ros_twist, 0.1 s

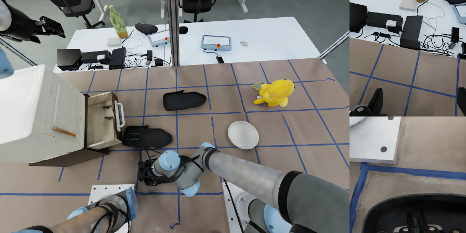R 167 163 30, -18 46 -87, 98 16 -12, 9. L 645 439 527, 66 16 -74, 23 -97 0, 88. Camera 181 -22 798, 41 4 -91, -2 -100 -5

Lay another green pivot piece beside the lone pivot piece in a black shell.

right_twist: {linear: {x: -0.001, y: 0.001, z: 0.045}, angular: {x: 0.00, y: 0.00, z: 0.00}}
right_gripper: {position: 0.024}
left_twist: {linear: {x: 0.000, y: 0.000, z: 0.000}, angular: {x: 0.00, y: 0.00, z: 0.00}}
left_gripper: {position: 0.088}
